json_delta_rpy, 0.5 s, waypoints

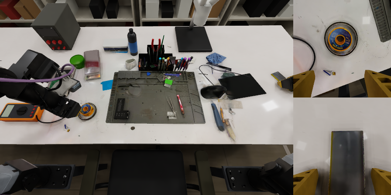R 438 -727 12, 51 24 -82, 39 -92 -2, 69. L 239 303 117, 15 -6 -99, -42 -91 -1, 63. Camera 61 -3 542, 46 2 -89, 1 -100 -1

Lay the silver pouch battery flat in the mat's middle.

{"right": {"position": {"x": -1.8, "y": -1.6, "z": -3.3}, "rotation": {"roll": -0.8, "pitch": 1.1, "yaw": -1.0}, "grip": 0.41}, "left": {"position": {"x": -0.1, "y": -0.1, "z": 0.0}}}
